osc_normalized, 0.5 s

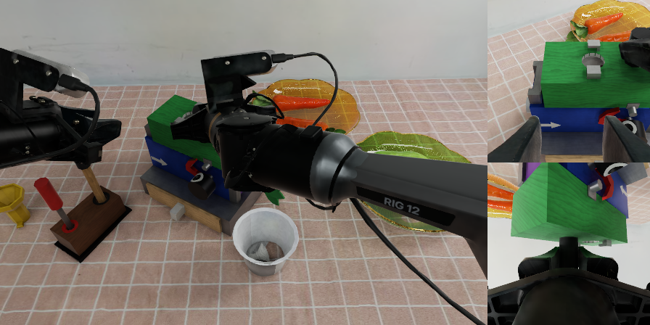R 451 69 196, 86 23 -45, -25 97 1, 24. L 366 210 247, 75 -45 -48, -52 -86 0, 36. Camera 13 19 529, 70 1 -71, -1 -100 -3

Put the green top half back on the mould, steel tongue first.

[-0.002, 0.003, 0.004, 0.006, -0.014, 0.000, -0.03, 0.000, 0.000, 0.000, 0.000, 0.000, 0.000, 0.29]
